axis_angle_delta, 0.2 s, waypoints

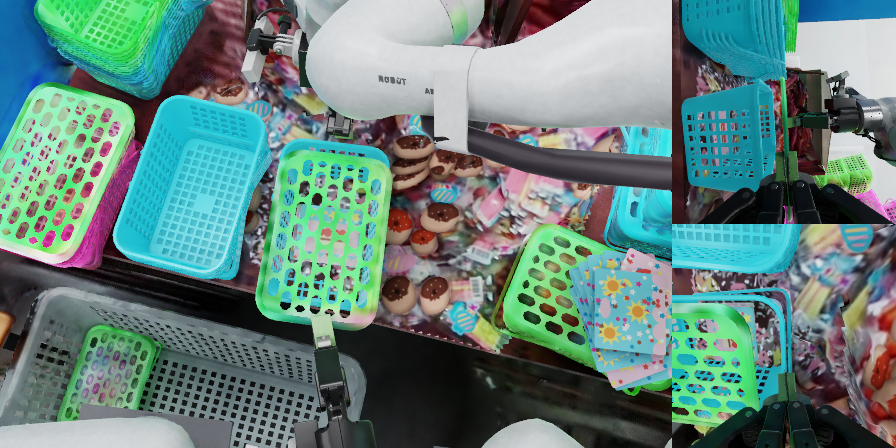R 451 33 118, -19 0 -98, 98 -1 -19, 0. L 194 28 117, 96 29 -2, 2 0 100, 4. Camera 68 -4 954, 29 3 -96, 12 -99 0

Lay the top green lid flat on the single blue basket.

right position: 0.5 0.5 -0.5; rotation: 0.24 -0.95 -0.20 0.6; gripper: 0.0
left position: 0.0 0.2 0.0; rotation: -0.52 0.84 -0.14 0.4; gripper: 0.0
